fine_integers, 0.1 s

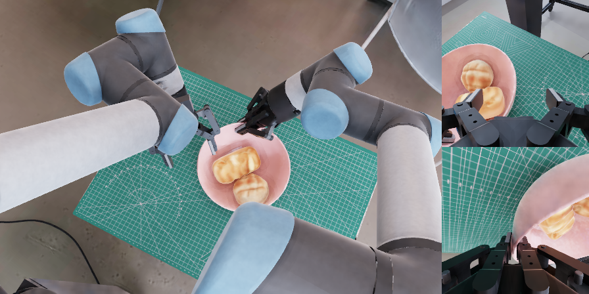R 563 76 90, -41 52 -74, -87 -46 16, 7. L 435 132 134, -40 -53 -75, -67 72 -16, 85. Camera 224 -47 951, 30 16 -94, 47 -88 0
56321,7618,9034,-23000,14774,9908,662,43515,13226,13379,8418,-23390,5227,8465

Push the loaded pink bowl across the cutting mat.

56315,7625,9020,-22980,14790,9911,387,43515,13226,13379,8418,-23390,5227,8087
